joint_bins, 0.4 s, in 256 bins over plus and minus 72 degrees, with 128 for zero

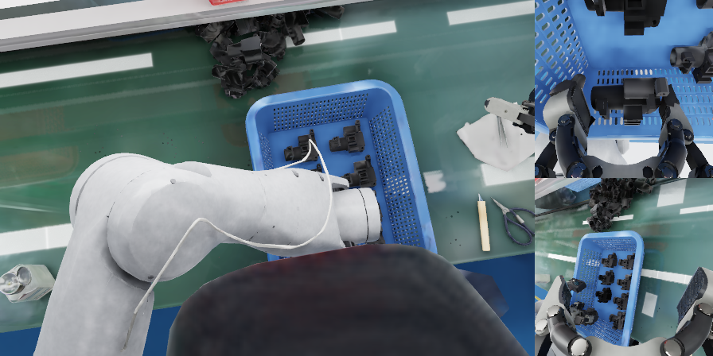R joints -88 -53 132 -118 -7 2 86, 391 -378 320, 69 49 -53, 19 -83 -52, 121. L joints -24 -112 42 -89 -118 43 -5, 199 -94 91, -19 1 -98, 0 -100 -1, 76. Camera 189 14 1007, 19 -3 -98, -14 -99 0

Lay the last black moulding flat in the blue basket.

128 128 128 128 128 128 128 255 130 128 128 129 129 128 128 73
